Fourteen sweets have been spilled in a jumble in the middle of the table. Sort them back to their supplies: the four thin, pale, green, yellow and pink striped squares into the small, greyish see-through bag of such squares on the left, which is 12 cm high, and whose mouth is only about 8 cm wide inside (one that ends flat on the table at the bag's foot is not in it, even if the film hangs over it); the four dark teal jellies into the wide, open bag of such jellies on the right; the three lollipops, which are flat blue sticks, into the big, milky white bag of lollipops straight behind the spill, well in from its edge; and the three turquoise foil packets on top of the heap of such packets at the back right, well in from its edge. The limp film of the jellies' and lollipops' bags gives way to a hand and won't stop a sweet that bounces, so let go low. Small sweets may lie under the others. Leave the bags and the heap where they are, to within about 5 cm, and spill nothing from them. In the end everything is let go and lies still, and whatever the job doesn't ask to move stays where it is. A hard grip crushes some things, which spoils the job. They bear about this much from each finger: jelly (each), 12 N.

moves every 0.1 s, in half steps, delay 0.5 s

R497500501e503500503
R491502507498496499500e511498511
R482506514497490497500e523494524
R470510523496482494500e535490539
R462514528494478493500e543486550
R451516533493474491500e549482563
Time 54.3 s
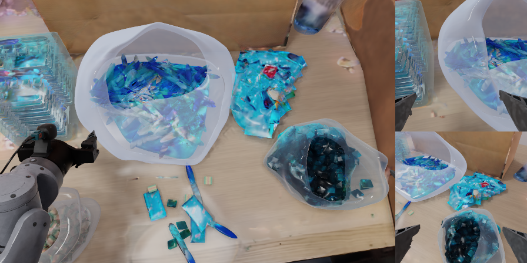C562 R587628303458558570585498552082e599600182 L434662333501558581600500499082e411644208

R442520534490470488500e552480577
R431524536490466488500e552476590
R422526537490464486500e548474604
R416530535489462483500e542472614
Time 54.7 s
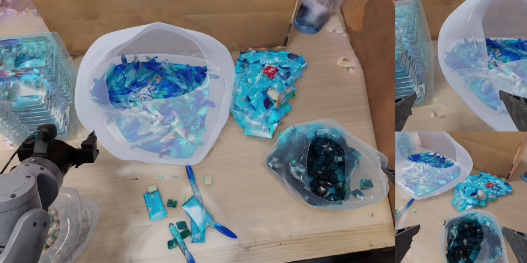C562 R582629306454560566581497559082e604599187 L434662333501558581600500499082e411644208

R410532530487458482500e535470627
R403536525488456481500e524468635
R396538521489456479500e512468639
R393540513491456479500e498470642
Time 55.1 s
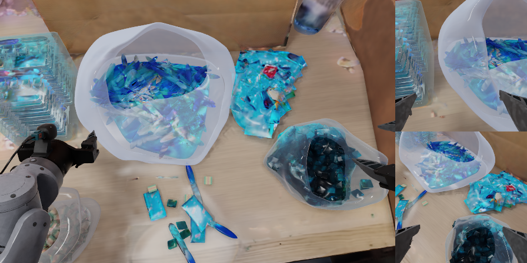C562 R571633313448568552567495574082e613595203 L434662333501558581600500499082e411644208

R393542507491454478500e483470641
R394546498492454476500e469472640
R393544489494454476500e455474635
R399540485496456477500e444474626
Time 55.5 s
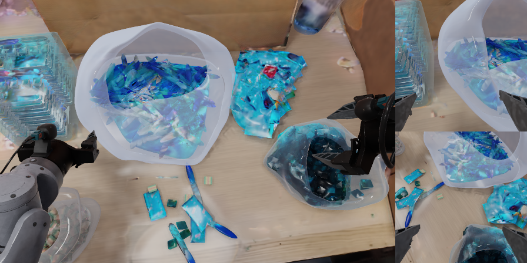C562 R554639318445578531543494590082e619590227 L434662333501558581600500499082e411644208

R403540480498458478500e434478618
R409540476498460478500e426480607
R414540472499462480500e421484596
R422538468499464480500e421488584
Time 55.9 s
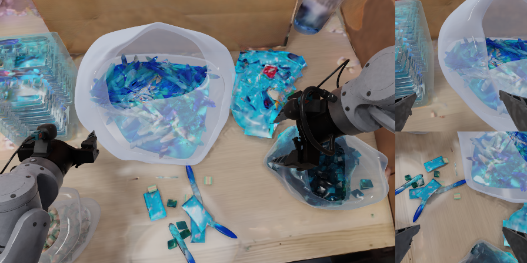C562 R534648319452587511514495599082e615584253 L434662333501558581600500499082e411644208

R433536468500468483500e423490569
R439530468501470485500e429492557
R450526473501476487500e436494544
R461522474500480489500e447496533
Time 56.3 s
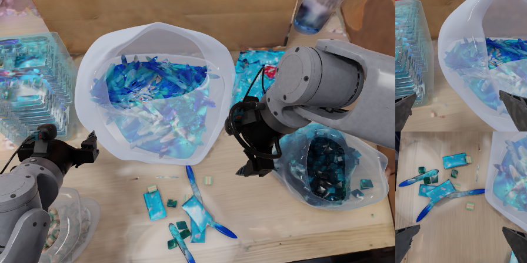C562 R516655316465593498486496599082e603580275 L434662333501558581600500499082e411644208

R473518481501486492500e461498524
R485512488500492496500e478500513
R493506495e492500505
hold
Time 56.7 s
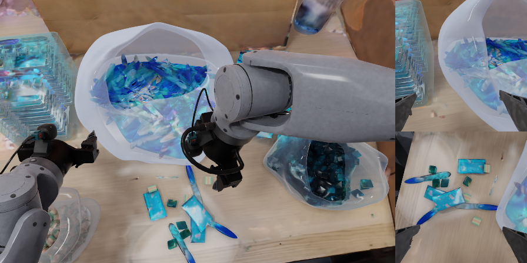C562 R503661310476597493465498594082e589578288 L434662333501558581600500499082e411644208

hold
hold
hold
R499504497e499500502
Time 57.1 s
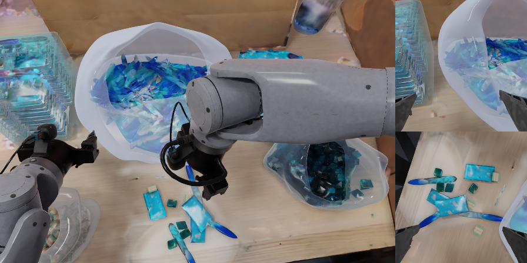C562 R498664307481598491457500591082e582577292 L434662333501558581600500499082e411644208

R489510496497504501500e492500505
R477518493495506502500e481502510
R467526490493510502500e471502515
R460534487493514502500e461502517
R458542486493516502500e454502519
R457550488492518499500e447504521
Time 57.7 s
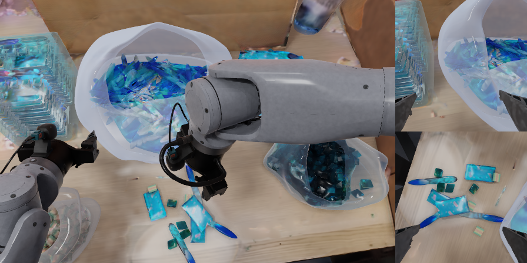C562 R498664307481598491458501591082e581577293 L434662333501558581600500499082e411644208

R460556491493522495500e438506522
R466560494495524492500e435506520
R474564496498524489500e432506517
R480564503501526485500e430506514
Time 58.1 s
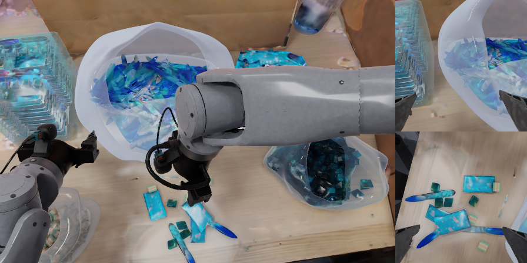C562 R491670305478597488466504594082e575578296 L434662333501558581600500499082e411644208

R490564505504524482500e432508511
R497560507507522481500e433508507
R503554508507520481500e438508505
R509548510507518481500e444508500
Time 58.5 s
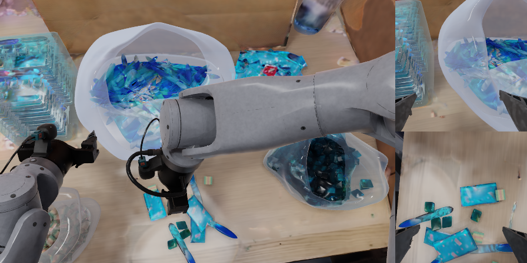C562 R483680304478597487484510598082e563579299 L434662333501558581600500499082e411644208

R512540509509516482500e451506499
R512530509508512484500e460506498
R509522505506508489500e471504498
R505512504504504495500e482502497
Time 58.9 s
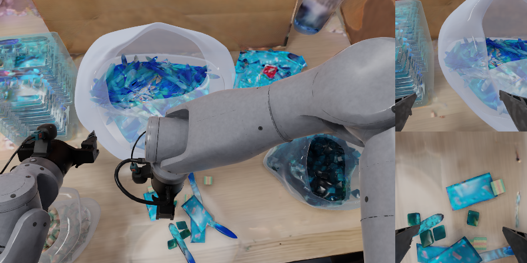C562 R481693305487599493504508600082e551580301 L434662333501558581600500499082e411644208

R502506501e492500499
hold
hold
hold
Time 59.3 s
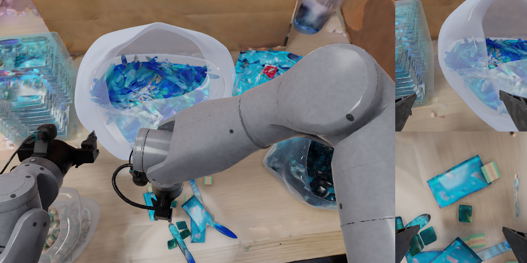C562 R484700307498600499515502599082e542582301 L434662333501558581600500499082e411644208

hold
R501502503501500498495
R499504502501500498495
R500506500500500500494
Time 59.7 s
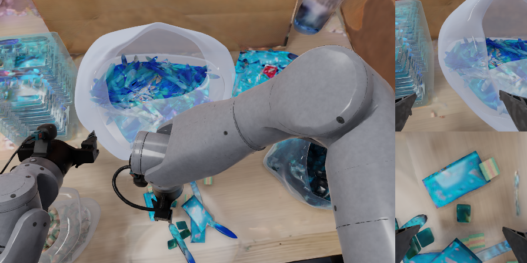C562 R484701307500600500516500599082e540582301 L434662333501558581600500499082e411644208

R501508498500500500494e480488497
R502508501500500500494e476486495
R500502504501498498494
R499502504500498500494
R499504502500498500494
R500508500500498500494
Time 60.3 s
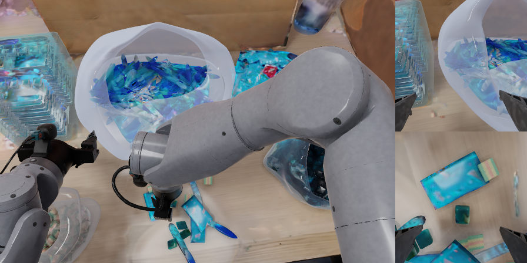C562 R484702307500600500517500599076e539582301 L434662333501558581600500499082e411644208

R501508498500500500494e484496496
R501508498500500500494e482494496
R501504503501498498494
R499504502500498500494
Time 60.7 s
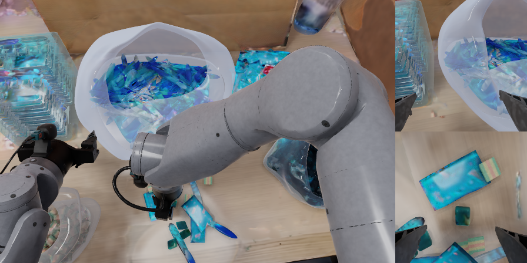C562 R484703307500600500516500599067e536580300 L434662333501558581600500499082e411644208

R499504502500498500494
R500506500500500500494
R500508500500500500494
R501508498500500500494
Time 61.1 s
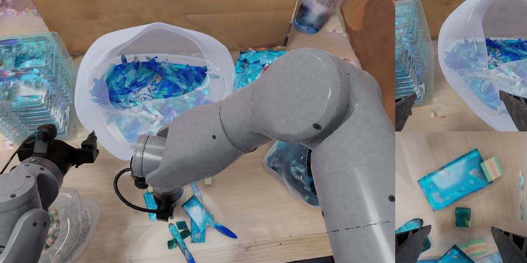C562 R484704307500600500516500599059e534580300 L434662333501558581600500499082e411644208

R501508498500498500494
R500508500500498500494e488500498
R500508500500500500494e486500497
R500506500501500498494
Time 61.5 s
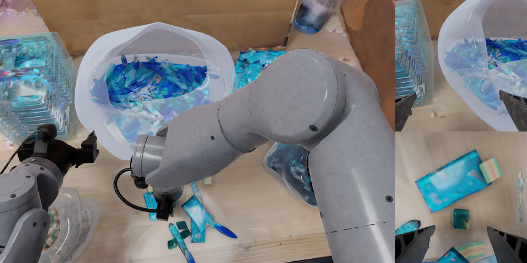C562 R484705308500600500515500599050e534581300 L434662333501558581600500499082e411644208

R499504502501500498494
R499506502500500500494
R501506498500500500494
R501506498
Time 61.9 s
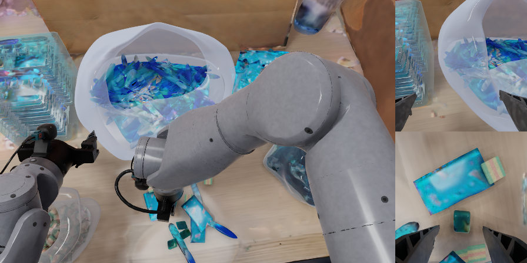C562 R484707307499600500515500599042e533581300 L434662333501558581600500499082e411644208

R501506498
R501506498
R501506498
R500508500
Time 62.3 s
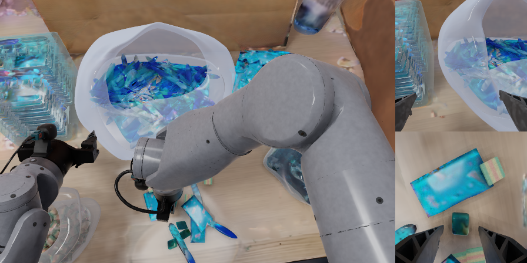C562 R484708308500600500515500599034e532582299 L434662333501558581600500499082e411644208

R500506500
R500506500
R501506498
R501506498
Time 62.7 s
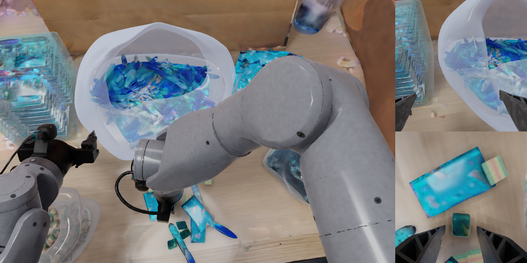C562 R484709308500600500515500599031e531583299 L434662333501558581600500499082e411644208

R501506498
R500508500
R500506500
R501506498
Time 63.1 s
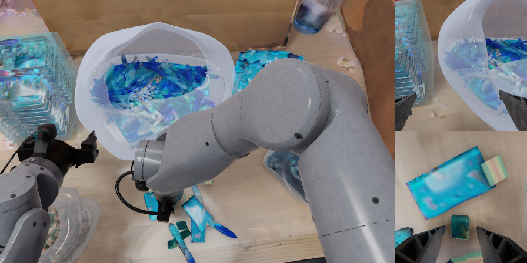C562 R484710308500600501515500599031e531583299 L434662333501558581600500499082e411644208

R500500500
hold
hold
hold
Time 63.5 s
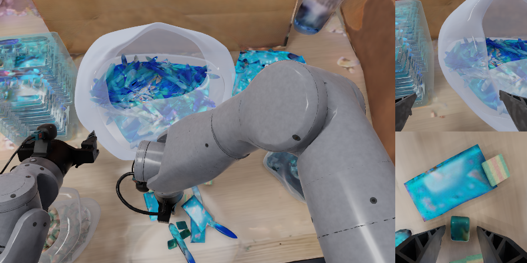C562 R484711308500600501515499599031e531584299 L434662333501558581600500499082e411644208

R500500500500500500495
R500500500500500500495
R500500500500500500494
R500500500500500500494
R500500500500500500494
R500500500500500500494
R500500500500500500494
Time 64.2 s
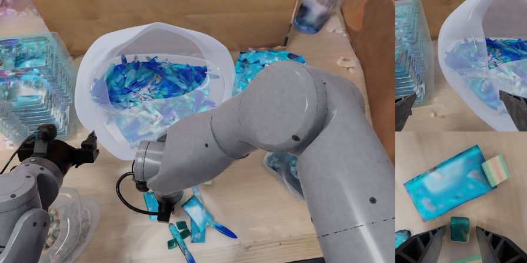C562 R484711308500600500515500599028e531584299 L434662333501558581600500499082e411644208

R500500500500500500495
hold
hold
hold
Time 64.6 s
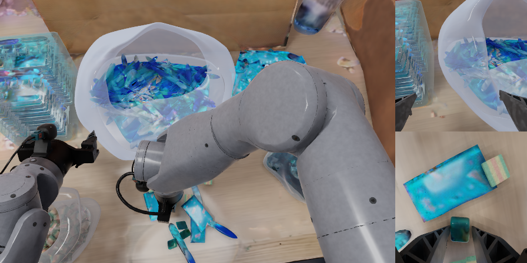C562 R484711308500600500515500599020e531584299 L434662333501558581600500499082e411644208

hold
R502454501
R506410502
R523388513
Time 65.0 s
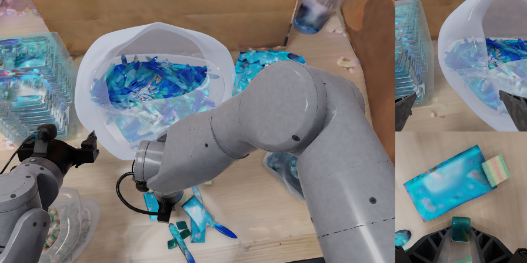C562 R484711308500600500515500599014e532583299 L434662333501558581600500499082e411644208

R542392518
R533434515
R509472510
R501494498
R499498497
hold
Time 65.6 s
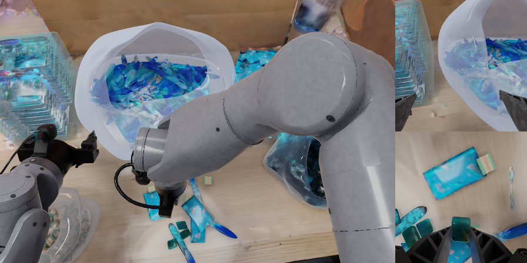C562 R487696308500600500514500599014e536573299 L434662333501558581600500499082e411644208

hold
R518496515500506500500e511494500
R571490557501522496500e539484498
R647484605505542493500e575472494
